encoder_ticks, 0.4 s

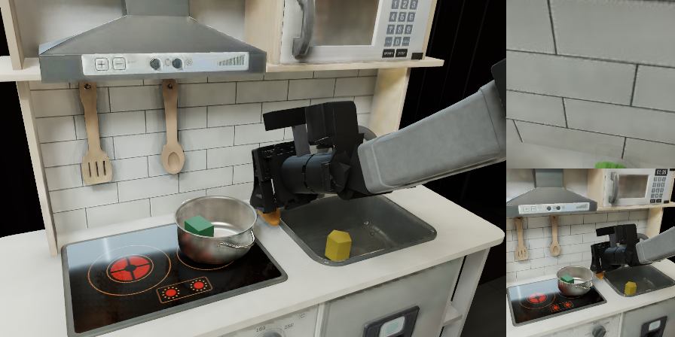R joints -3 103 67 13 -12 -5, 517 5 90, 90 16 -40, 17 -99 0, 49. Camera -21 300 421, 82 -40 -41, -42 -90 5
2016,3225,2807,2191,1915,1991,49

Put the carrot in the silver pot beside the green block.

2010,3250,2811,2207,1913,1989,49
